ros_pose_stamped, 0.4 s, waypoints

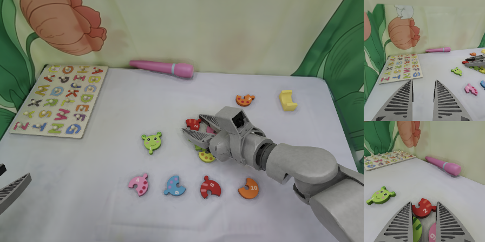R 593 -17 17, 59 59 -54, 71 -71 0, 58. L 382 344 149, 85 -22 -47, -26 -97 -1, 53. Camera 268 -11 562, 52 5 -85, 5 -100 -3
right_pose: {position: {x: 0.5927, y: -0.0173, z: 0.0166}, orientation: {x: -0.810, y: -0.337, z: -0.443, w: 0.183}}
right_gripper: {position: 0.0583}
left_pose: {position: {x: 0.3824, y: 0.3443, z: 0.1489}, orientation: {x: 0.850, y: -0.112, z: 0.511, w: 0.064}}
left_gripper: {position: 0.0534}

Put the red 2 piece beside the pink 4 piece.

right_pose: {position: {x: 0.5912, y: -0.0171, z: 0.0349}, orientation: {x: -0.811, y: -0.340, z: -0.441, w: 0.179}}
right_gripper: {position: 0.0453}
left_pose: {position: {x: 0.3823, y: 0.3441, z: 0.1488}, orientation: {x: 0.850, y: -0.111, z: 0.511, w: 0.063}}
left_gripper: {position: 0.0545}
